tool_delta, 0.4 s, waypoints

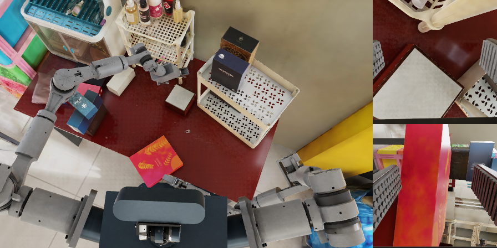R -80 1289 199, -86 21 46, -18 -98 10, 64. L -43 1210 643, 26 91 32, 92 -34 21, 80. Camera 1334, 0 94 33, 100 0 0

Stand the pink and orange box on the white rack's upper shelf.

R501485531499500500502 L500500500500500500501
